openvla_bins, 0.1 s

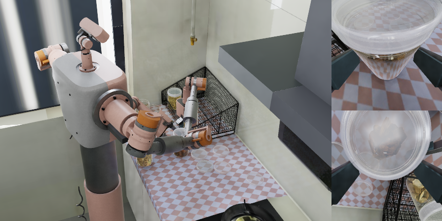R 104 104 2002, 0 82 57, -52 -49 70, 76. L 54 144 2026, 75 66 6, -41 52 -75, 77. Camera 1354, 0 -83 -56

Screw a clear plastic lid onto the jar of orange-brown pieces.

128 128 128 128 134 132 228 128 128 128 128 128 128 228
